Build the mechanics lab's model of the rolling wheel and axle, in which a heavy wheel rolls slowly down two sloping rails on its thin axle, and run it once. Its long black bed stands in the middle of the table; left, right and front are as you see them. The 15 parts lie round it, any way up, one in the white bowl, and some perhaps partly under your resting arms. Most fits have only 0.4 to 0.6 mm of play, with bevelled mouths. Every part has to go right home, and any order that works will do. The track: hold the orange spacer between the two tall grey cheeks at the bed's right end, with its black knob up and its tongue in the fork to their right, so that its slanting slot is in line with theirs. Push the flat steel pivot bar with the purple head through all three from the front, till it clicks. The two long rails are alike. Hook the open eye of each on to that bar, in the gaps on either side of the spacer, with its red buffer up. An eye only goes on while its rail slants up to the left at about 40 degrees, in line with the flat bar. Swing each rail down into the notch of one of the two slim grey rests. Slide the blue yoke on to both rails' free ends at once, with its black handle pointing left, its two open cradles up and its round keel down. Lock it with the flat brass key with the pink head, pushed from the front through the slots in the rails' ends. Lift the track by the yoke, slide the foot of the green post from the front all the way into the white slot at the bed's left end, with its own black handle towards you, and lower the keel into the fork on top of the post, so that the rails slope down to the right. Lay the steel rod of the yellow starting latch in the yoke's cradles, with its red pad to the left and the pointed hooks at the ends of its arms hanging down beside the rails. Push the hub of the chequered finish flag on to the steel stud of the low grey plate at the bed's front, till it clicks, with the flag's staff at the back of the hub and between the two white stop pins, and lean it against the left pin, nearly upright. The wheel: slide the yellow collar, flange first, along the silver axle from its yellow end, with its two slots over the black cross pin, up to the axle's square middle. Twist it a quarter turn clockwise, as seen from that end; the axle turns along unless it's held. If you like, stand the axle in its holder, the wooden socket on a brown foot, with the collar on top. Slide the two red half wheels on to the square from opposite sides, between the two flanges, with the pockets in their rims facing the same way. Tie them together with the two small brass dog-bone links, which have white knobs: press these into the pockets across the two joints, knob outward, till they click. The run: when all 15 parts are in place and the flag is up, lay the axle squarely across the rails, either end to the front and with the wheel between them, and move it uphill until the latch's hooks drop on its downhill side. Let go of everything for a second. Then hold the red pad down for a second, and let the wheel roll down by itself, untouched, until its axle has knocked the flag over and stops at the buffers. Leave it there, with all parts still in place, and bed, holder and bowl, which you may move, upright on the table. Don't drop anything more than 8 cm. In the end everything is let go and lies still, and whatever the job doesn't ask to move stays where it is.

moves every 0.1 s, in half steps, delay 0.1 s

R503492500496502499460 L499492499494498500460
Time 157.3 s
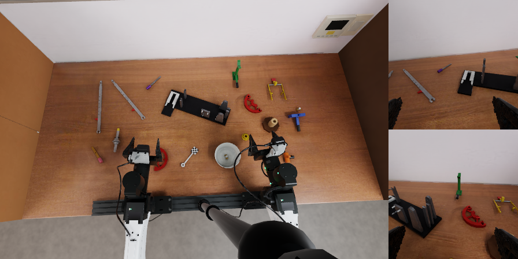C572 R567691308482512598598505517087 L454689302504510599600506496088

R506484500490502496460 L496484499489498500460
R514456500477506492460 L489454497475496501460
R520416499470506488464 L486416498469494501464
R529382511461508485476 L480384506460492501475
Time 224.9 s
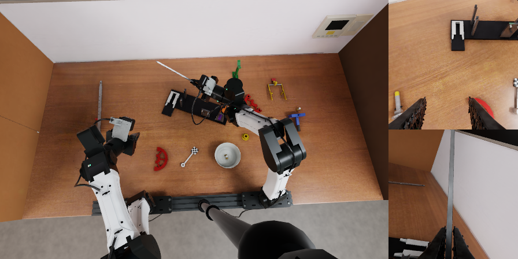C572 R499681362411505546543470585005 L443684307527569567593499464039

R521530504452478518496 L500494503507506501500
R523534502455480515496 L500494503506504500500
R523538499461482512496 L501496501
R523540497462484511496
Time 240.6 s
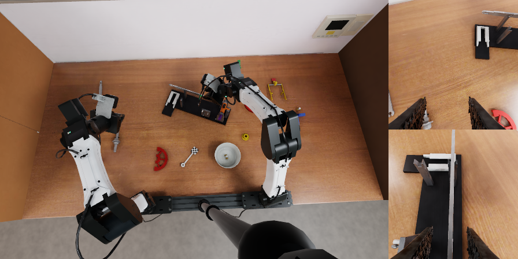C572 R515708360435572524535501594031 L423683329519577561597496476039

R583432477503508500500 L370548600475468506500
R600430473506514500500 L369562594475468506500
R621430463504524501500 L375580583473470508500
R630434456504530501500 L378590577473470508500
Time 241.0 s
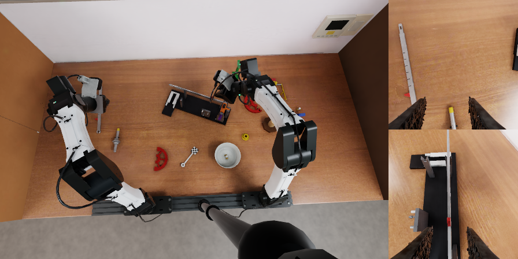C572 R530696357436571530543501590031 L403693346509585551599495491039

R634444440503534503500 L386602565475472506500
R634452429500536503500 L391610557476472508500
R629464413500540503500 L411606542479476508500
R623470405499542504500 L426600532482478508500
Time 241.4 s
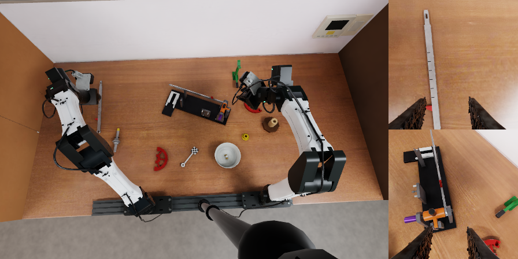C572 R553685346443569544560498580031 L386711356501591541600498503039

R615484391499544504500 L454582528489486506500
R607494387499546504500 L474570528493492504500
R590510384497546506500 L486550523497494503500
R575522389497546506500 L492534523
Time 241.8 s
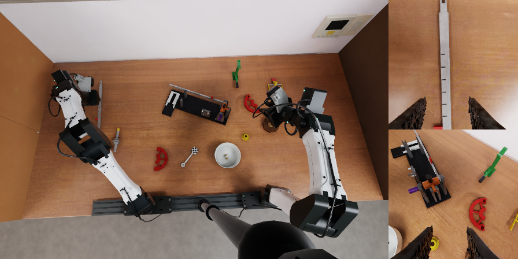C572 R571681327456567559579498562031 L381724359498593536600499508039

R550528415496536504500 L496518518
R534528441494526506500 L496510516
R519526471493514504500 L498508514
R511524486493508504500 L498508514
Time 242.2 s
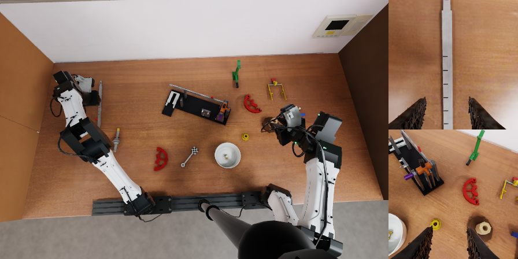C572 R578682316465566566587498549031 L381725359498593536600499510039

R505520491493504504500 L498508514
R504518493493504504500 L499508513
R504518493494504503500 L500510508
R503518494494504503500 L499508504
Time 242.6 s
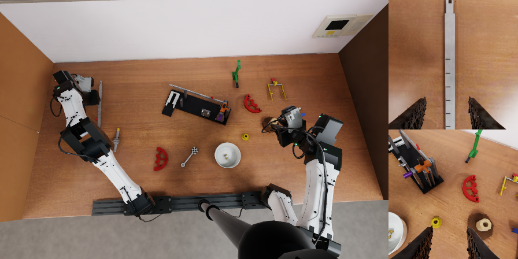C572 R578682315465567566588499548031 L380725360496593536599500510039

R504514496496504502500 L502502504
R504508498 L503498503
R503504500 L503498503
L503498503
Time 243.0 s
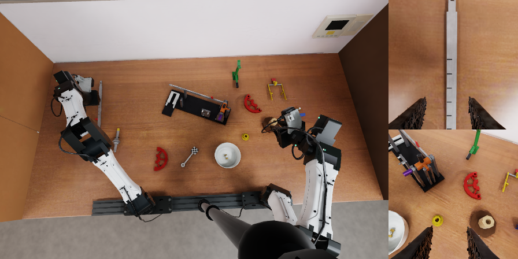C572 R578684315465567565588501547031 L379726360496593535599500511039

L503498503
hold
hold
hold
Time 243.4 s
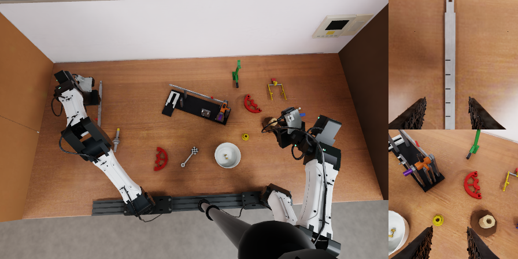C572 R578684315465567565588501547031 L380726361496593536599500511039

hold
L500502503
L500508506
L500520511
L503534514
L505536510498502496500
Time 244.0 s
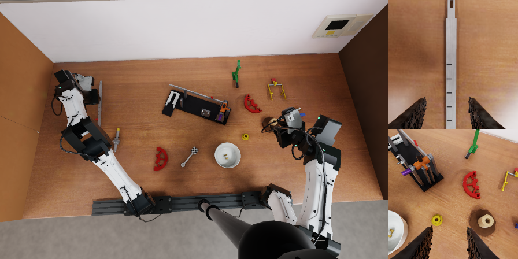C572 R579684315465568565589500547031 L379727363495593537599501510039

L504534504
L502524504
L500520506
L502520507
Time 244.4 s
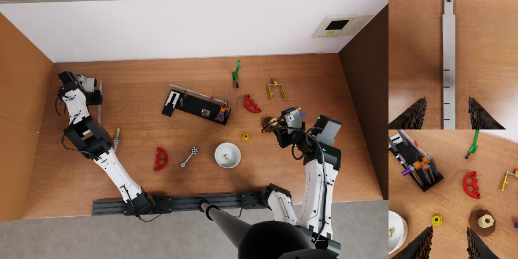C572 R579684315466568565589500546031 L379731364496593536599500510039

L503520506
L503520506
L504520504
L504516504
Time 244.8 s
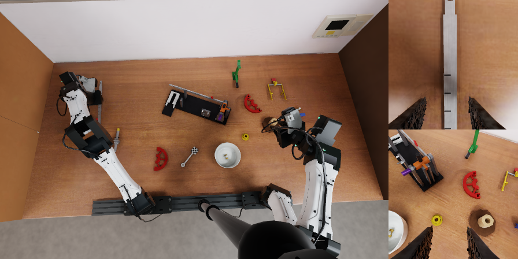C572 R579684315466568565589500546031 L379734365496593536600500510039

L504512501
L506508500
L506506500
L506506500
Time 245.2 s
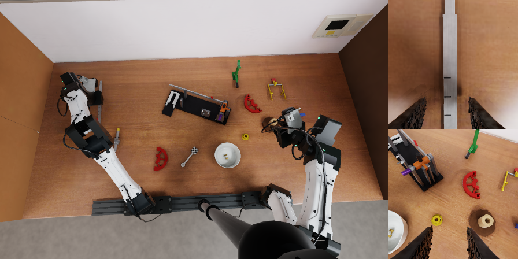C572 R579684315466568565589500546031 L379735365496593536600500510039

L504506501
L506506500
L504504501
L506504500
L503502500
hold
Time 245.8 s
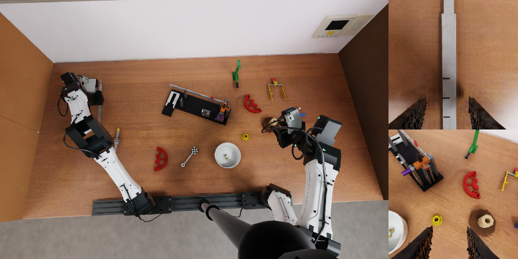C572 R579684315466568565589500546031 L379735365497593536600500510039

hold
hold
L501502499500500500461
L501500499499500501461
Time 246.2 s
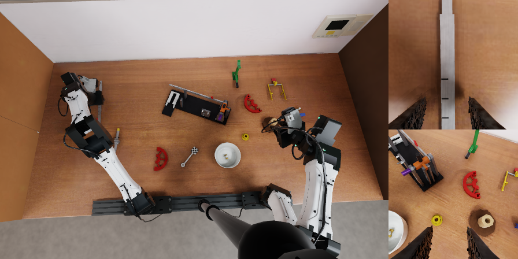C572 R579684315466568565589500546031 L380735365497593536600499510016

L500500497499500501485
L500500497499500501488
L500500497499500501488
L500500497499500501488
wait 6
R493502507503492494500 L500496497
R486506517507484487500 L499490499
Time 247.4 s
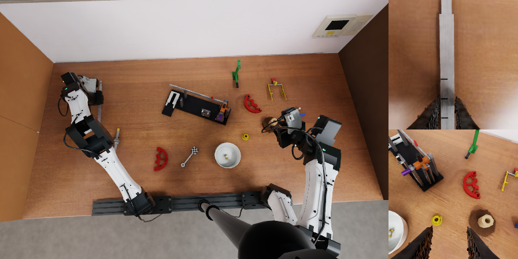C572 R579684315466567566588500547031 L380735365497593536600499509013

R467514540515466470500 L500474497
R449524559523452456500 L499458499
R425530570531440441500 L517432514506498494490
R410536572536434433500 L535410530512496490490
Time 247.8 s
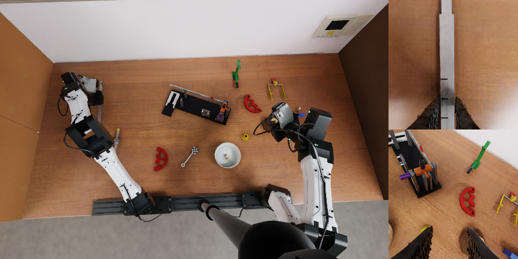C572 R570685325462563567573476564031 L381734364499594533599497510013

R391532565545432430500 L574390559523494478490
R380530560550432427500 L607370579532494467490
R371528543553438429500 L634352586533490457490
R365526532556442432500 L647336584534484450490
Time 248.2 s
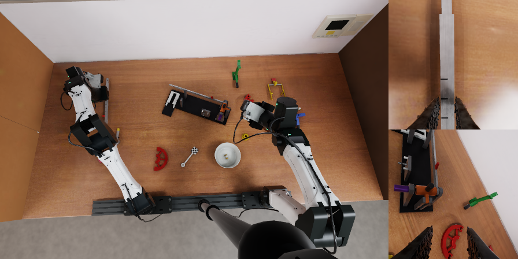C572 R543686337453554570525432569031 L399726372513592537597481513013

R363524514556446438500 L631350569524462457490
R360524502558450442500 L613370549510444463490
R361520484559456446500 L581402528499426475490
R362518471560460452500 L557436510490416482490
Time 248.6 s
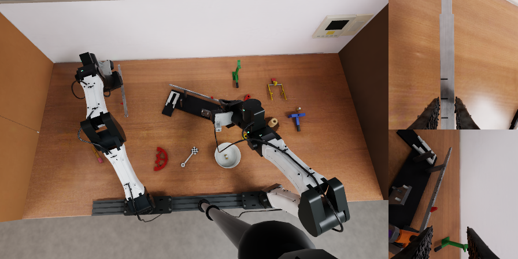C572 R519686337443543570491412547031 L417714379519588543590466529013

R373518459557464457500 L534460496487406490490
R381518454556470462500 L521464492489402497490
R397538463546478466500 L518456487494400500490
R409556477539484471500 L518444490501400501490
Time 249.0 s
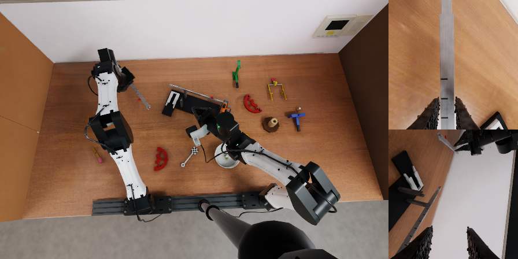C572 R495685328431529567472405512031 L426716378504593537568470567013

R441582504525494477500 L544446465497406497490
R464592524514502483500 L571454443491410489490
R478584535505506486500 L594464418481426482490
R480570536501506490500 L606470405477438478490
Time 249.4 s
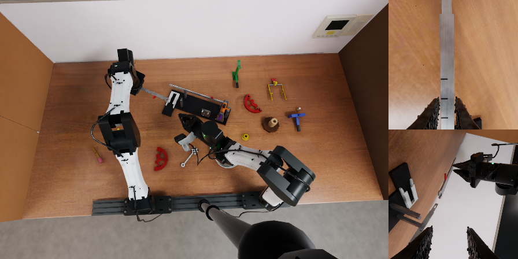C572 R487700329431529567464407503031 L439715369494596526536478591013

R471536539504504496500 L594470407477448478490
R464510546506504500500 L581468412480454481490
R464498543507502501500 L565464426484460485490
R468496539507502501500 L558464433485466486490
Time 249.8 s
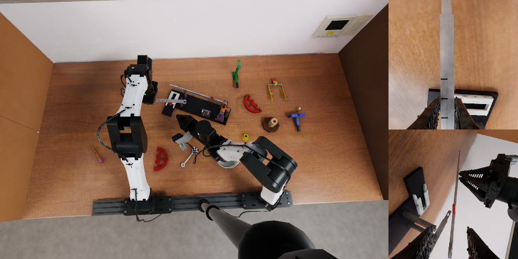C572 R482706333432531567462408504031 L453716354497600508514493599013

R478498529 L548464446490472488490
R482496522 L541466454491476489490
R486494517 L533466462494480492490
R488492516 L527466468496484493490
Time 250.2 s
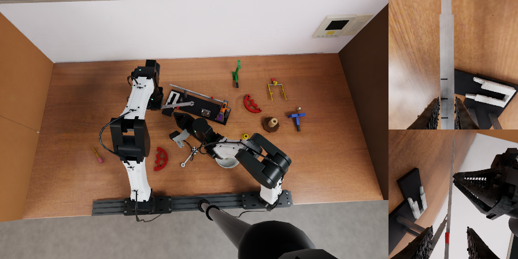C572 R480707335432530567462408503031 L460715345500600499503501600013

R489492514 L519468477498488493490
R489492514 L514468483500490494490
R489492514 L510468490503492494490
R495494511 L507468493504494496490
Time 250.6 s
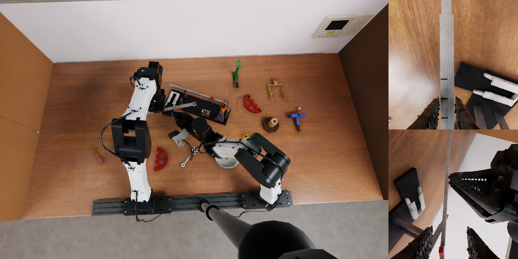C572 R479706336432529567462407502031 L462715343501600496499504600013

R499498507 L507468496504496496490
R499500504 L507468496504498496490
L507468496504498496490
L506468497504498496490
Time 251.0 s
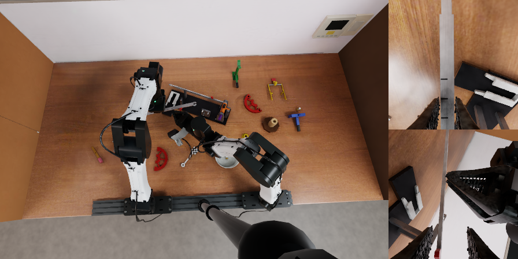C572 R479706337432529568462408501031 L462715342501600495498505600013

L506472500506498497490
L503482503
L503492503
hold
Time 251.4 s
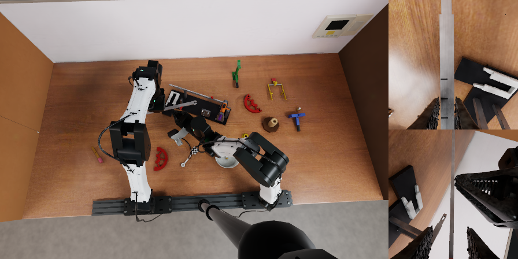C572 R479706337432529568462408501031 L463711342503600497497503600013

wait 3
R497500506
R496500510
R489502520499502499500
R487506526
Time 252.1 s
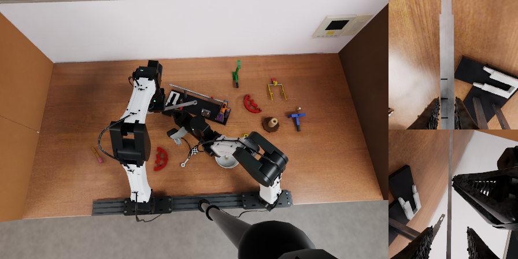C572 R478705338432528568462407501031 L463711342503600497497503600013

R489508523
R492512520
R495514517
R493514516
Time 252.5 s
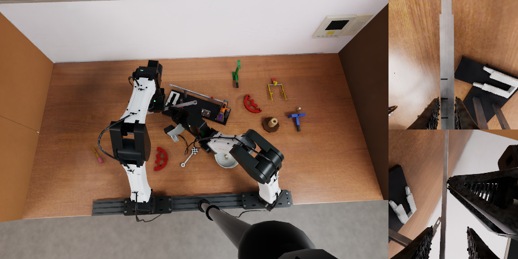C572 R475706341432528568463407501031 L463711342503600497497503600013

R495514514
R496512513
R496514513
R496512513
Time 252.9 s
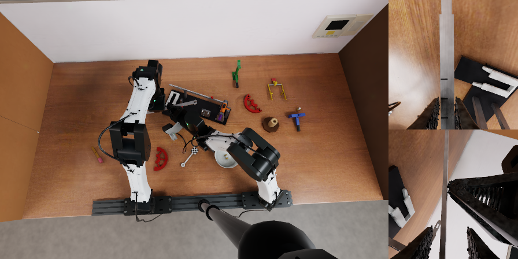C572 R473706343432528568463407501031 L463711342503600498497502600013

R499512510
R503510506
R506510503
R507510504
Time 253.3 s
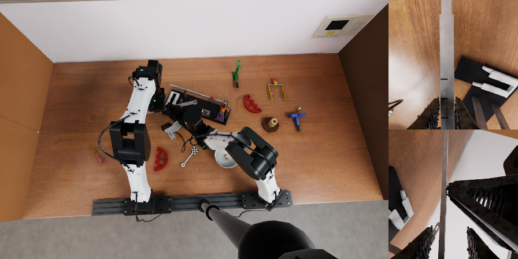C572 R472707344433528568462407501031 L463711342503600498497502600013

R507510504
R506510503
R504508501
R501506499
hold
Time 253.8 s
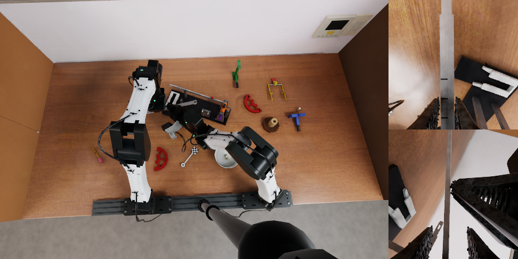C572 R473707345433529569462408502031 L463711342503600498497502600013

hold
hold
R500502500499500499468
R500502500499500499468
R500498500500500500490
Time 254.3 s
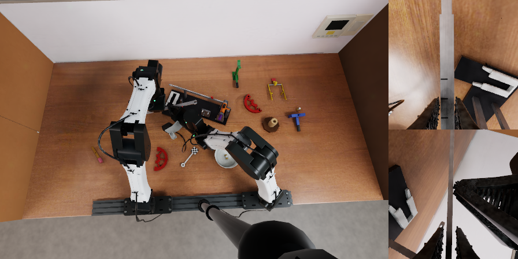C572 R473708345433530568461408502005 L463711342503600498497502600013

hold
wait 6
L500500500500500500528
L500500500500500500528
L500500500500500500520
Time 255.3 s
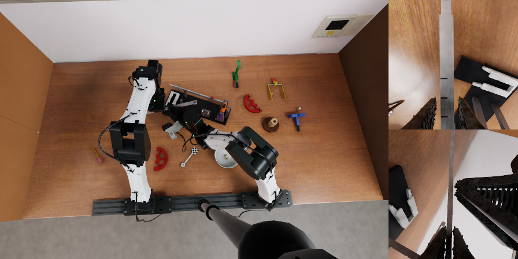C572 R473709344434531568460408503005 L463711342503600498497502600039

R499494501
R499494501
R499494501
R499496501
R499494501
R499496501
R499496501
R499496501
hold
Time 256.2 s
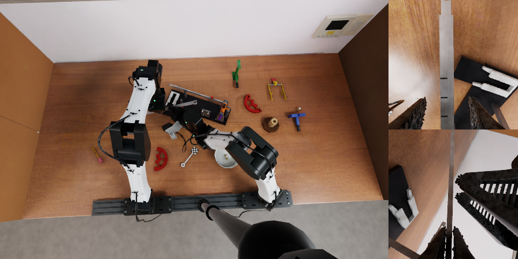C572 R473708344434531568460408503005 L463711342503600498497502600039

hold
L500492500501500499500
L499484501504500498500
R503496503497500506496 L496460504513500498500
R506492506492500512496 L493436504520502497500
R513486510477500527496 L474410489531530491500
R514480511466500542496 L458396474541556486500
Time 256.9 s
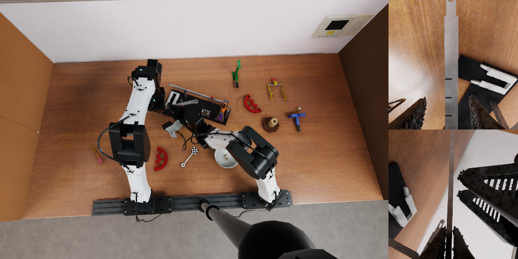C572 R474708346434529569465407506005 L463706342504600503500497600039

R517470511453498555496 L442408451545584488500
R517466508446494562496 L435430441548600493500
R518460504441492565496 L446450432550610503500
R518454498440490567496 L457458429553616509500
